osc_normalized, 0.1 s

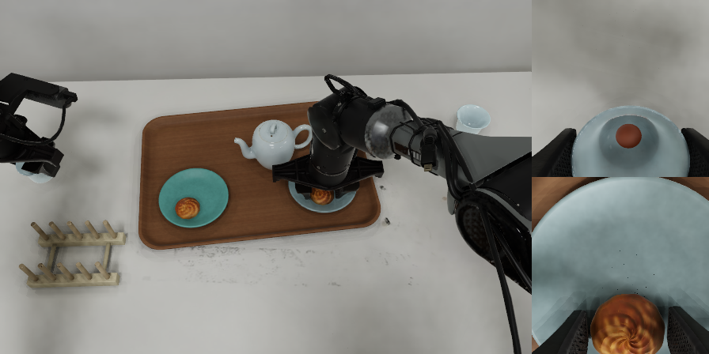R 420 -90 21, 14 1 -99, 2 -100 -1, 44. L 446 361 77, 19 -8 -98, -36 -93 1, 55. Camera 11 -3 672, 56 1 -83, -1 -100 -2

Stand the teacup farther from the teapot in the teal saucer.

[-0.003, 0.000, 0.014, 0.000, 0.000, 0.000, 0.00, 0.000, 0.000, 0.000, 0.000, 0.000, 0.000, -0.01]
